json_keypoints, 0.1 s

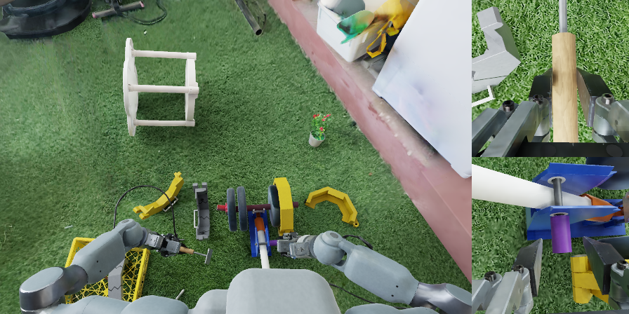R 285 -94 206, 19 42 -89, 96 9 25, 39. L 262 292 121, -5 -56 -82, -97 22 -9, 20. Camera 63 58 1472, 43 2 -90, 3 -100 -1
{"right": {"points": [261.9, -144.6, 312.0, 256.5, -96.2, 198.4, 313.1, -91.1, 213.1]}, "left": {"points": [267.9, 360.1, 219.5, 243.0, 296.8, 118.7, 281.6, 288.2, 122.4]}}

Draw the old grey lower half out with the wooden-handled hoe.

{"right": {"points": [261.8, -144.6, 312.2, 256.0, -96.3, 198.5, 313.5, -91.2, 213.4]}, "left": {"points": [248.6, 357.3, 162.7, 224.8, 291.7, 64.6, 244.2, 286.9, 65.1]}}
